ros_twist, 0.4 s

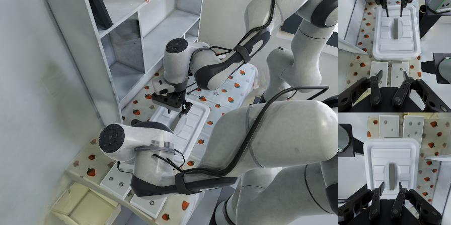R 387 74 246, 1 0 -100, 100 3 1, 50. L 388 309 242, 0 -34 -94, -100 0 0, 69. Camera 153 578 989, 28 -53 -80, -89 -46 0

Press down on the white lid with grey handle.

right_twist: {linear: {x: -0.001, y: 0.008, z: -0.095}, angular: {x: 0.00, y: 0.00, z: 0.00}}
right_gripper: {position: 0.050}
left_twist: {linear: {x: 0.000, y: 0.000, z: 0.000}, angular: {x: 0.00, y: 0.00, z: 0.00}}
left_gripper: {position: 0.070}
